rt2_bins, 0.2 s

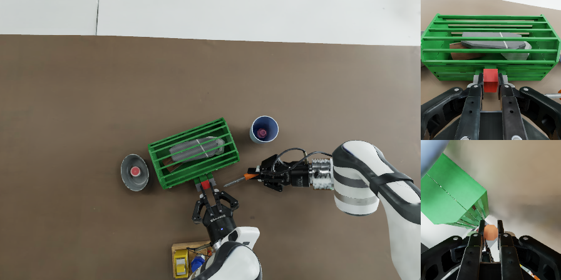R 479 -147 44, 1 93 -38, -69 -27 -67, 19. L 431 -10 74, 78 30 -56, 36 -93 1, 22. Camera 449 0 875, 16 -2 -99, 2 -100 2

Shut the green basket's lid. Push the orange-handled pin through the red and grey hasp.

0 127 132 128 129 128 128 255 128 128 128 128 128 128 255
